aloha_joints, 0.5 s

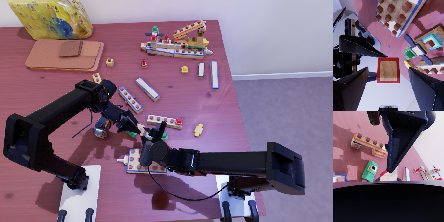R joints 78 81 39 14 33 -27, 171 54 144, 69 61 -39, 68 -36 64, 31. L joints -21 90 60 -63 59 -139, 188 80 150, -31 -79 -53, 71 18 -68, 59. Camera -110 -43 851, 47 2 -88, 4 -100 0
[-0.359, 1.578, 1.042, -1.108, 1.029, -2.429, 0.68, 1.359, 1.409, 0.680, 0.248, 0.581, -0.479, 0.35]

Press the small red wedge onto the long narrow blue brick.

[-0.398, 1.566, 1.008, -1.008, 1.032, -2.507, 0.67, 1.359, 1.409, 0.680, 0.248, 0.581, -0.479, 0.00]
